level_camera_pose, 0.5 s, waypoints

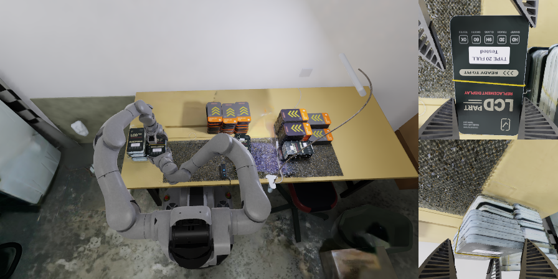R -297 1248 671, -39 61 69, -87 0 -50, 119. L -313 1253 770, -1 99 15, -100 0 -9, 109. Camera 1379, 1 85 53, 100 -1 0
R426812418461561569413500450119 L422813442499599515400500491109

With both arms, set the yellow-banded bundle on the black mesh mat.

R425812418461562568414500449120 L422813442499599515400500491070
